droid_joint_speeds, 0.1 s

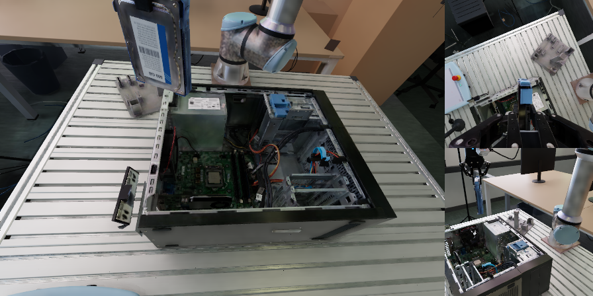R joints 47 -98 89 -81 -91 -109, 404 -196 387, 0 0 -100, -92 40 0, 27. Camera 734 -124 485, -59 11 -80, 5 99 10

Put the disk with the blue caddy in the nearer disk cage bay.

[0.65, 0.28, -0.20, -0.08, 0.00, 0.28, 1.00]
